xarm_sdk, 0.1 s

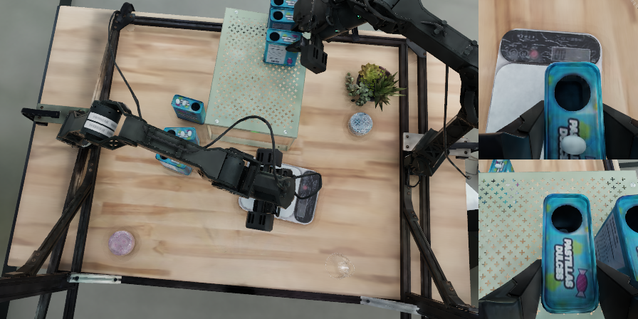R 214 -72 241, 3 63 -77, 100 -7 -2, 36. L -128 -70 112, -3 -51 -86, -100 7 -1, 35. Camera -238 21 1010, 21 1 -98, 8 -100 1
right.set_servo_cartesian([213.7, -72.3, 241.2, -178.4, -39.4, 84.7])
right.set_gripper_position(377)
left.set_servo_cartesian([-128.2, -70.1, 112.3, -179.5, -30.4, -94.5])
left.set_gripper_position(371)

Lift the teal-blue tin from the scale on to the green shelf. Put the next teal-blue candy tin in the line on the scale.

right.set_servo_cartesian([213.8, -73.0, 240.6, -178.4, -39.4, 85.0])
right.set_gripper_position(506)
left.set_servo_cartesian([-127.5, -69.2, 108.8, -179.4, -29.9, -94.2])
left.set_gripper_position(575)
